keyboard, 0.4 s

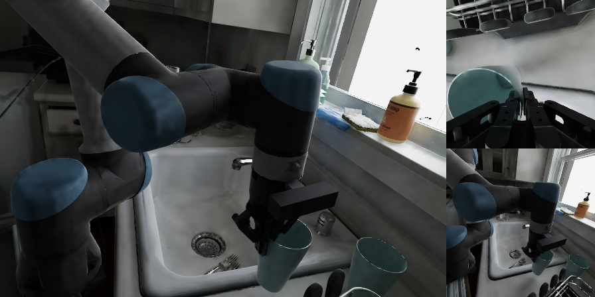R 122 342 371, 9 99 5, -91 11 -40, 4. Camera 490, 6 42 91, 99 -14 0

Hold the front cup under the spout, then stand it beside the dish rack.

> a21 r42 w42 x4
